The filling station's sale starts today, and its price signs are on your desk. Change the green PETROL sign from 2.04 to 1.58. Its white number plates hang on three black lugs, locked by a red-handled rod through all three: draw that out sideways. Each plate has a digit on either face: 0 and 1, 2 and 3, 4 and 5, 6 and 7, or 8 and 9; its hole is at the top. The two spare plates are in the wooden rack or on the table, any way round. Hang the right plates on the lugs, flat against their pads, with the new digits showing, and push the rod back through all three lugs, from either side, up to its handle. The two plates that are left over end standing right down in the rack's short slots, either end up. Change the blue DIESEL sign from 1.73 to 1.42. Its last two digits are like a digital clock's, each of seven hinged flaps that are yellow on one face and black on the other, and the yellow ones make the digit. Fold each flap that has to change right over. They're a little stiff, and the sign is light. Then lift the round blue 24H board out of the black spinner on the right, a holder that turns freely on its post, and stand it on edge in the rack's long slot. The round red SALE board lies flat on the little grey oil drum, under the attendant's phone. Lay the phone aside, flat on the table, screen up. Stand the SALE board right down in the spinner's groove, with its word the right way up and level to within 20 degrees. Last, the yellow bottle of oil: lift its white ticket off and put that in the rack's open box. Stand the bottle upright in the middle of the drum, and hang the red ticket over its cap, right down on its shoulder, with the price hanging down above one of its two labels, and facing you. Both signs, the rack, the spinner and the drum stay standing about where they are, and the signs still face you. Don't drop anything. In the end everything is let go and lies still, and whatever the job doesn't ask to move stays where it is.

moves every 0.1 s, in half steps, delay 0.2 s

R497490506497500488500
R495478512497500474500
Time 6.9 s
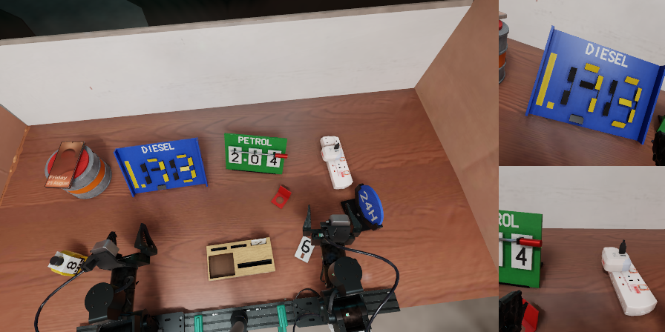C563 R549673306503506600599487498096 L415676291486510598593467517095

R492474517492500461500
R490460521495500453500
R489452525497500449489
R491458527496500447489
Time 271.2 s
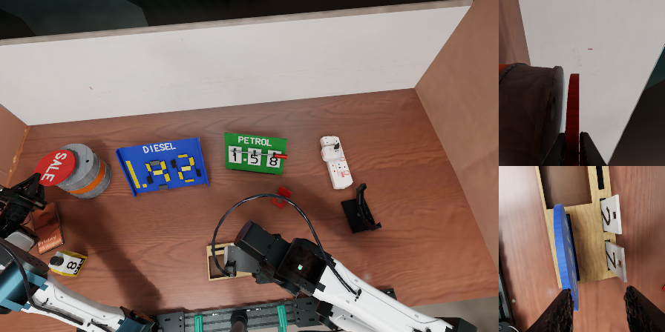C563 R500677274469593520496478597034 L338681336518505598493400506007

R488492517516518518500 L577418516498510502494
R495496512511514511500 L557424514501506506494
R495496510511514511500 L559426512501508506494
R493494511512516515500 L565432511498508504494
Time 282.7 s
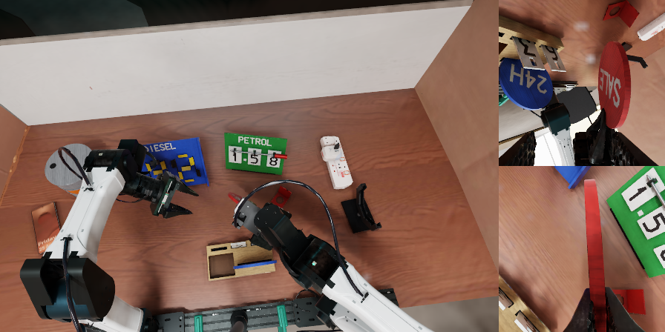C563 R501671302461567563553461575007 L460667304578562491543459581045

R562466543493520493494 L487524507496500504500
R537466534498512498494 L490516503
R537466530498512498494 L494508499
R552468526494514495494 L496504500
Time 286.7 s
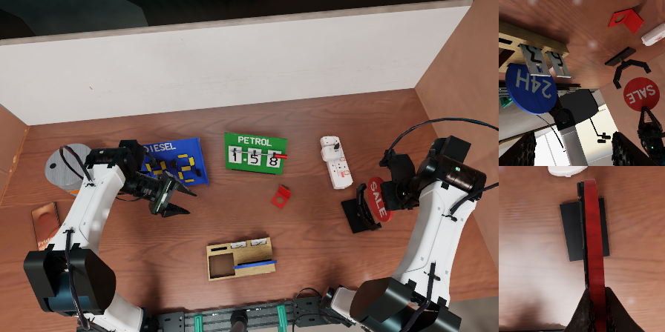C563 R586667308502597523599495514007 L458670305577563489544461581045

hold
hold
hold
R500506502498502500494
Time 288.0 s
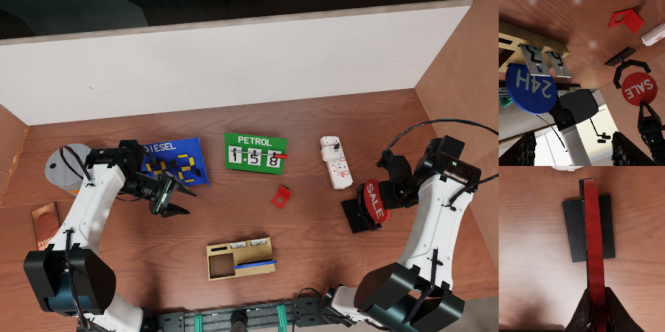C563 R587672309498598518599499514007 L458670305577563489544461581045

R500512502494502501494
R500512500494502501494
R500512500494502501494
R500514500494500501494
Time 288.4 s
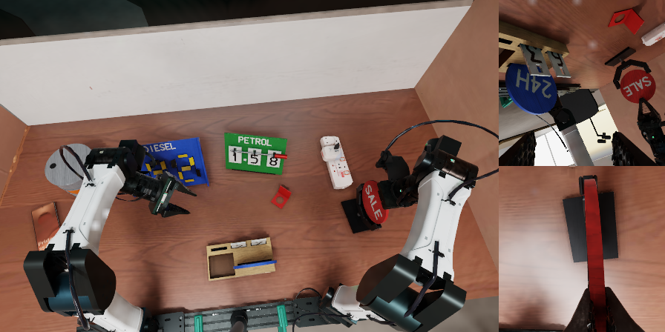C563 R587674309496599515599502514007 L458670305577563489544461581045

R500510500
R500506500
hold
hold
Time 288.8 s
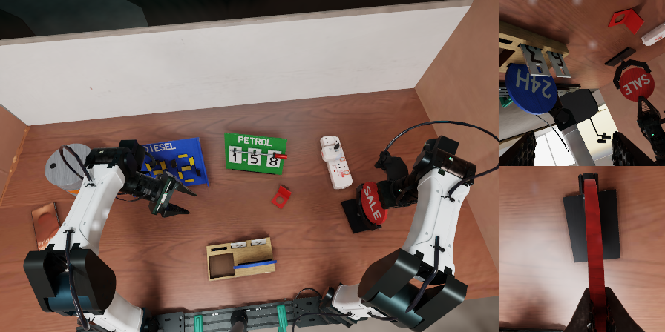C563 R587676310495599513599503514007 L458670305577563489544461581045

hold
R498508500500500498494
R498514500502500496494
R498520498503500494494
R498516496503500494494
R498520496
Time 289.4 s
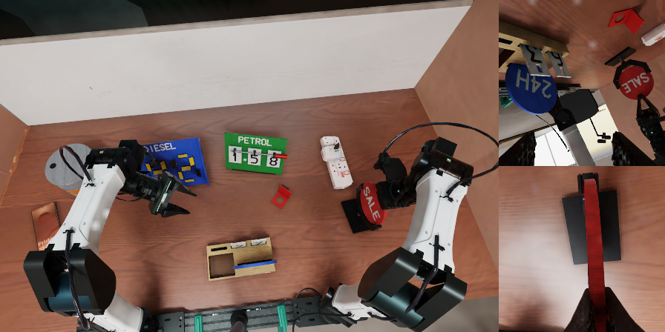C563 R587678310495599514599503514007 L458670305577563489544461581045

R498514498
R498520498500500496494
R498518496
R496516496503500494494
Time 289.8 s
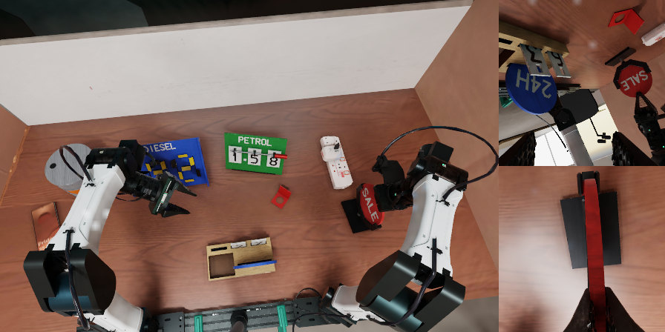C563 R587681310496599515599502514007 L458670305577563489543461581045

R498510496
R498510498
R498508500
R498508500
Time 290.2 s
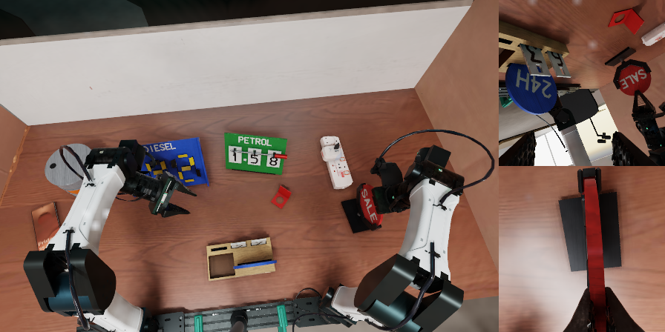C563 R587682309497598517599500514007 L458670305577563489543461581045

R500508500
R500508500
R498508500
R498508500
R500508500
R500508500
R500508500
R498508500
R500508500
R500504502498500498524 L480490482515498496500
R502498502498500496524 L459480465529496489500
R502482498498500496516 L440478461545496489500
R502468496 L435470469559500492500
R503450492 L436478479565504497500
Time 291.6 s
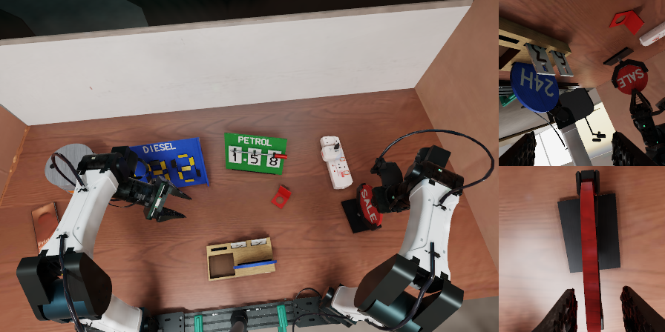C563 R587682309497598518599500514030 L454670302579561494539458582045

R507430495502500496500 L437486485564504499500
R508444499503500494500 L439490489566504503500
R510462505505500492500 L439490491568504507500
R510476503505500494500 L438490493567504511508
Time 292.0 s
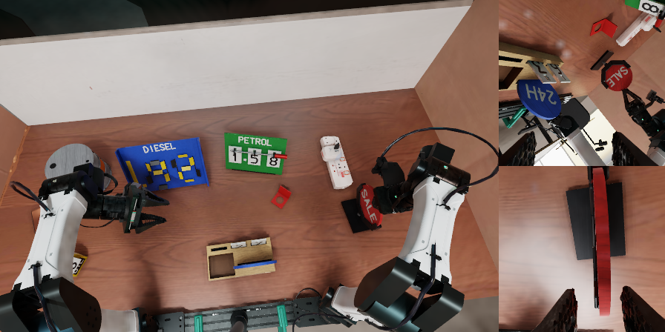C563 R585677307496599514599502514030 L441668299581558513534437570045

R508478501503500494500 L438492493567504515508
R508478501503500494500 L438494493564502519509
R508478501503500494500 L436494493564502521505
R508484503503500494500 L436494493562502525506
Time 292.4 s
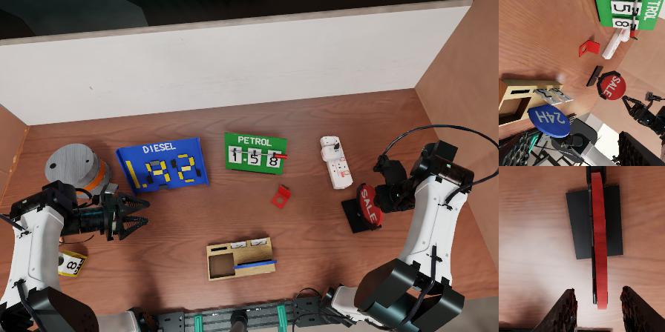C563 R586676307496599515599502515030 L429668299578554532534421551054

R506490501 L434496493561502527500
R504494498 L435500491559500531506
R502494498 L433502491557500532505
L433504489555498534506
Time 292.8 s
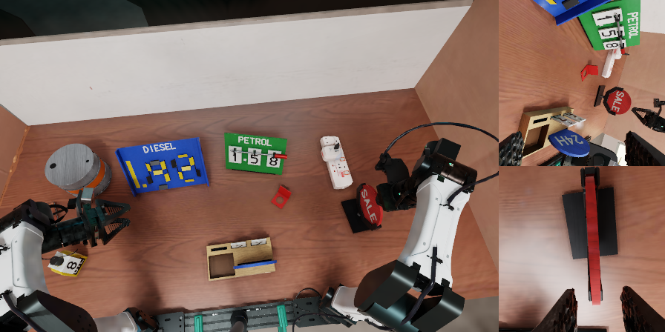C563 R586674308498599516599500515030 L416669298571550550540414531062

L431506489552498536500
L429508486550498540506
L427508484548498541505
L428514480544496541506
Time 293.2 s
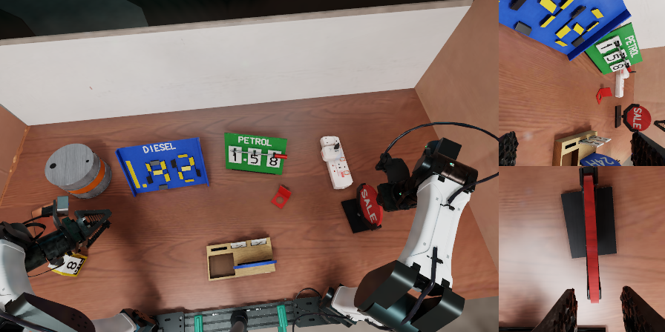C563 R587674308498599515599499515030 L403670296560547565552416513070

L428516478542496543500
L428518476539496544506
L426518474537496546500
L454514481528498535500
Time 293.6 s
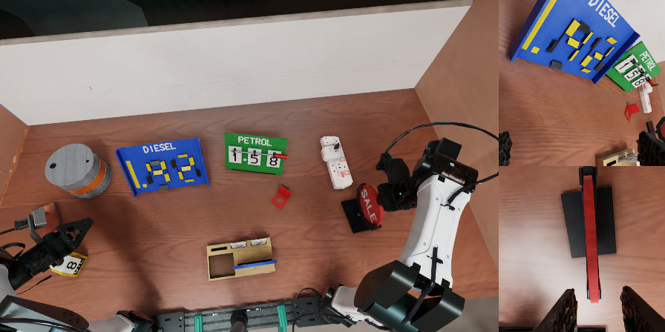C563 R587674308498599515599499515030 L389672293546543578567426500077

L456516479524498535500
L448518474526496539500
L454518477521496532500
L454522475521496532505
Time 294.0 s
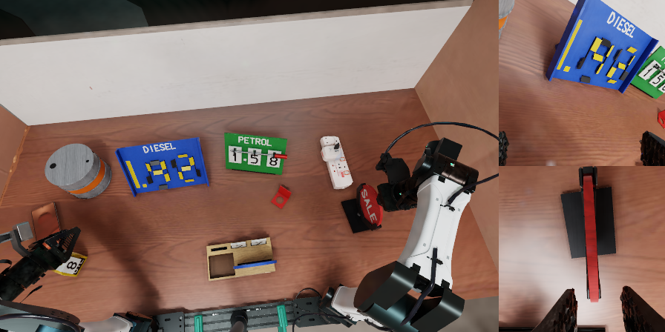C563 R587673308499599516599499515030 L378675289535539585580440495080

L451526471520496536506
L455524471518496534500
L455530469516496534500
L453532467516496538500
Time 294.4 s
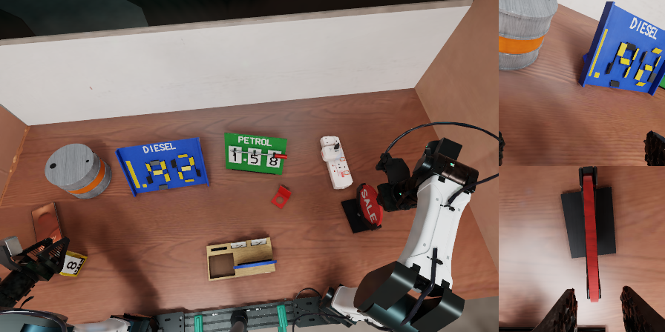C563 R587673308499599516599499515030 L368678284524537590589454495086

L453536467514494536500
L455542465510494535500
L458546463510494535500
L456552459508494533500
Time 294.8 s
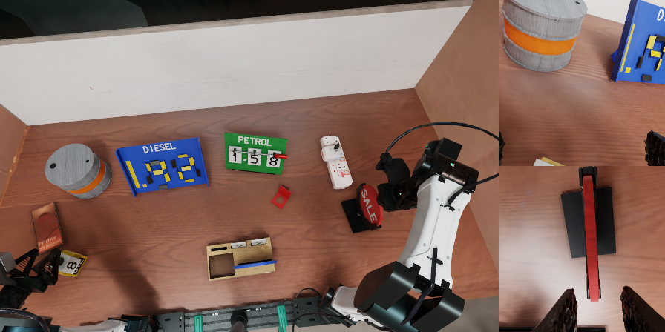C563 R587673308499599516599499515030 L359684278514534593595470497086

L475538473507498525500
L480538478506498523500
L480536482506498523500
L480542480506498519500
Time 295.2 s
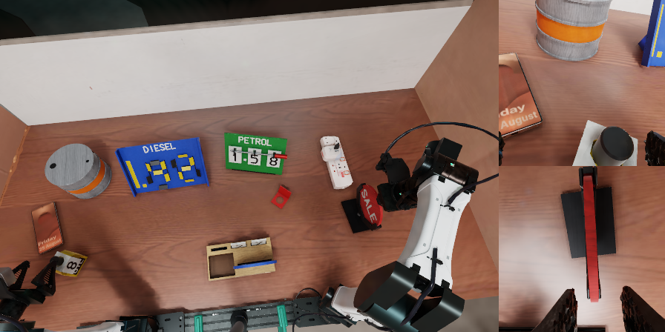C563 R587673308499599516599499515030 L351691272505533594599484501086

L484550478500498516500
L490546483498500516500
L497530490498500514500
L500526500497502510500
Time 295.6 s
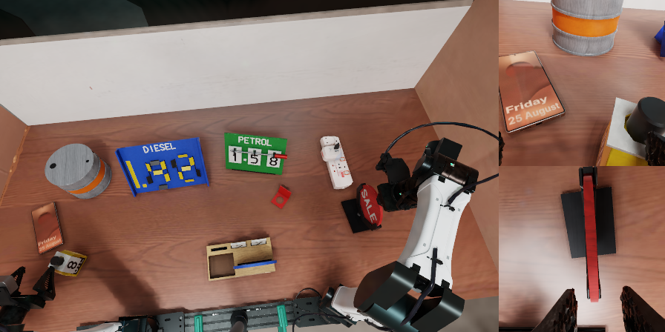C563 R587673308499599516599499515030 L346696269499529596600492503086

L503528508495502508500
L506528515496504504500
L508522519
L510522523
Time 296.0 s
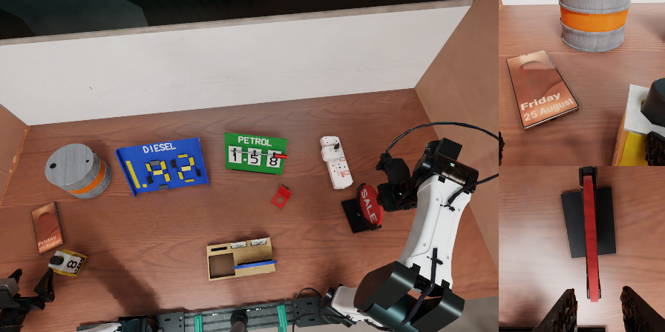C563 R587673308499599516599499515030 L344698268496528596600500504086

L511522527496504496500
L516520522497504494500
L518518516497502492500
L517516512497502494500
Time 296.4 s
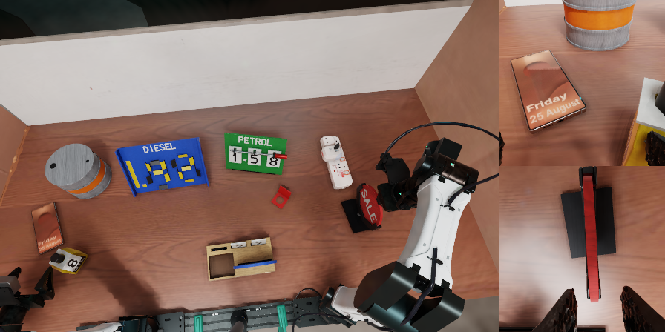C563 R587673308499599516599499515030 L342699269495528596600503504086

L517514512497504494500
L515512512496504496500
L513510511
L513510509
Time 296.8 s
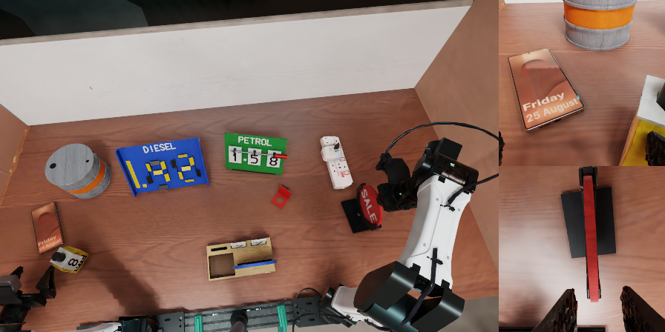C563 R587673308499599516599499515030 L343700270495529596600500505086

L509508507
L504504502
hold
hold
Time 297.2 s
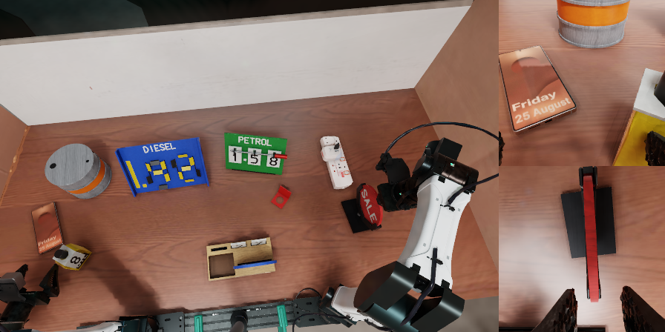C563 R587673308499599516599499515030 L344701271497530595600499503086

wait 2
L490470483490498499500
L479442468478494496500
L483420468466496496500
L489406471460496502500
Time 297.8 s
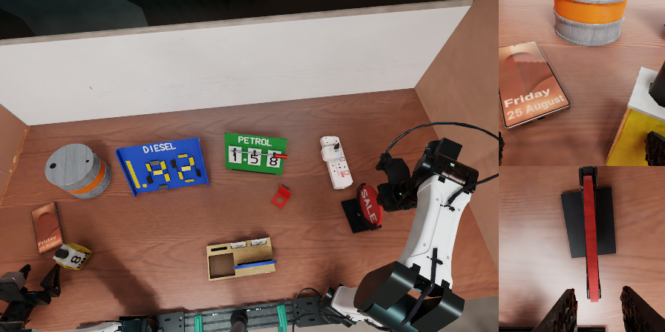C563 R587673308499599516599499515030 L346701271500533594600491503086

L511426475454494497500
L528452479451490491500
L538474482449486484500
L544484485450484482500
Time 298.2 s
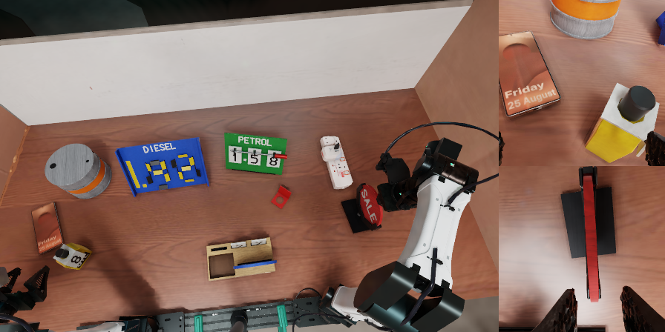C563 R587673308499599516599499515030 L348690267502550586599485506086

L544496485451476485500
L544506485451472487500
L540510482453466491500
L532510481454462495500
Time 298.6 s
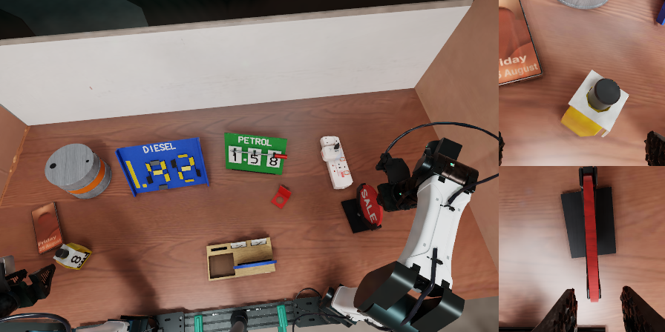C563 R587673308499599516599499515030 L356688267502570572597481516086

L528512479458454497500
L524514478462450502500
L520514478465446504500
L518514480471442509500
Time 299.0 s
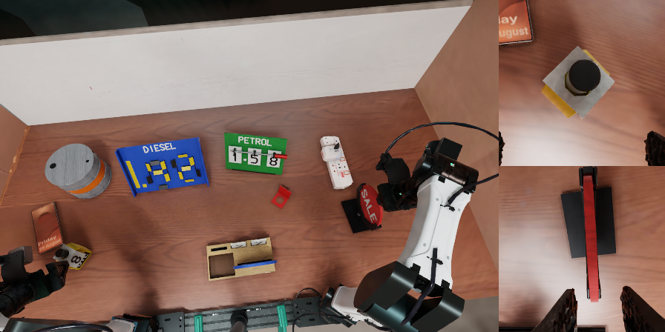C563 R587673308499599516599499515030 L363690266494584555593485533086

L512512481476440514500
L510510479482438516500
L508506483490436517500
L508504483496436520500
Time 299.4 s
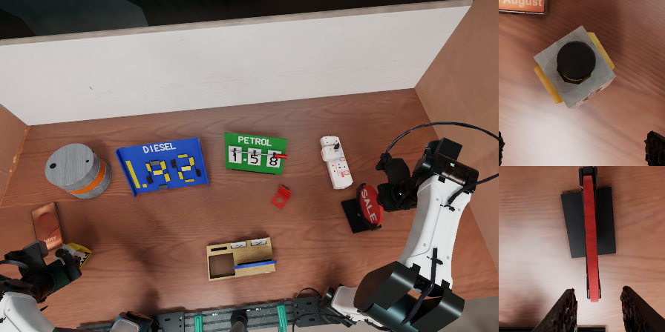C563 R587673308499599516599499515030 L368692266478589540584496554086

L507500487504436523500
L507498489509438525500
L511496493516440524500
L509496493518446522500
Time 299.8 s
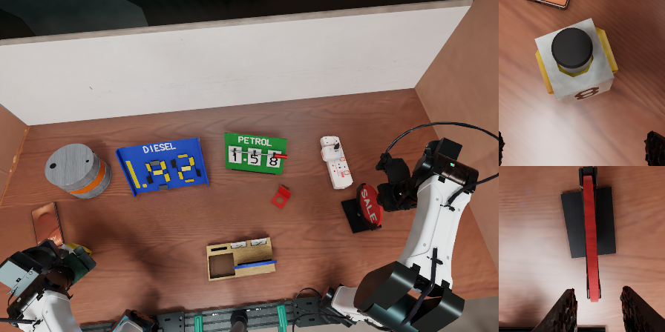C563 R587673308499599516599499515030 L372694268460586532569504573086

L505494490516452518500
L493496491513462513500
L485498492511472511500
L482502496509478511500
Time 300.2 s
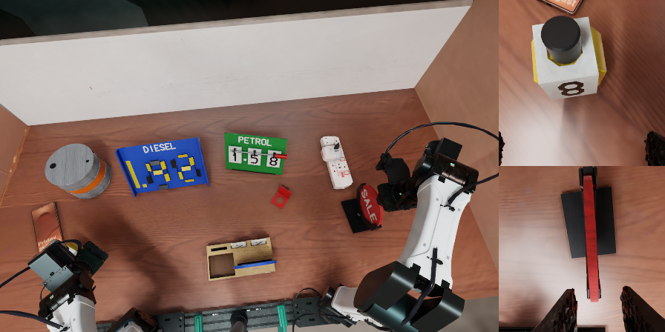C563 R587673308499599516599499515030 L377695270447579530553503584086

L486506498505484509500
L488506499505488507500
L488506499503488506500
L490502497501490506500
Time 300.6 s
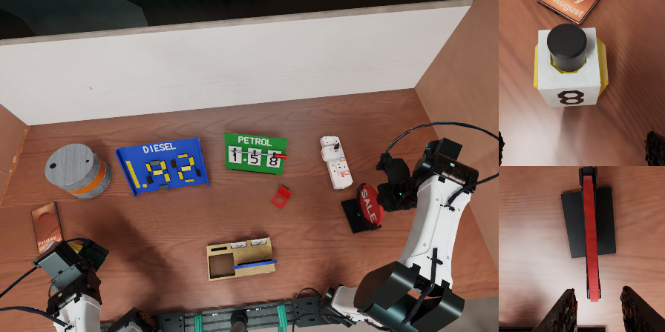C563 R587673308499599516599499515030 L375697271442576530547500589086

L491500493499492506500
L491496491499492506500
L491494491499494506500
L491494491499494506500
